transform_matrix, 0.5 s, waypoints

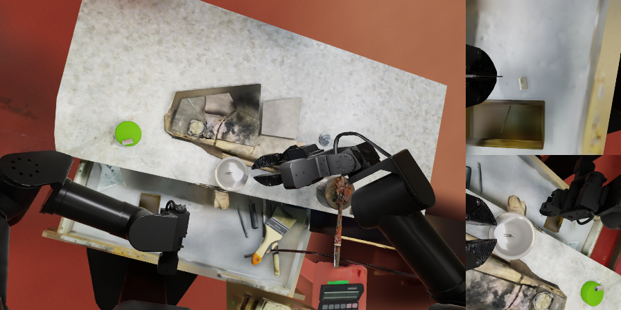R 331 -170 114, -22 45 -87, 89 45 0, 17. L 156 -11 -175, 0 1 -100, -6 100 1, 1. Camera 297 73 860, 8 -22 -97, 22 -95 23
right matrix: -0.389 0.893 -0.225 0.331 0.774 0.450 0.445 -0.170 0.499 -0.001 -0.867 0.114; gripper: 0.017
left matrix: -0.998 -0.060 0.002 0.156 -0.060 0.998 0.007 -0.011 -0.003 0.007 -1.000 -0.175; gripper: 0.001

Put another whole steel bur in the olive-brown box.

right matrix: -0.391 0.893 -0.224 0.331 0.774 0.450 0.446 -0.170 0.499 0.001 -0.867 0.114; gripper: 0.018
left matrix: -0.763 -0.646 -0.004 0.114 -0.646 0.763 0.001 0.049 0.002 0.004 -1.000 -0.170; gripper: 0.000
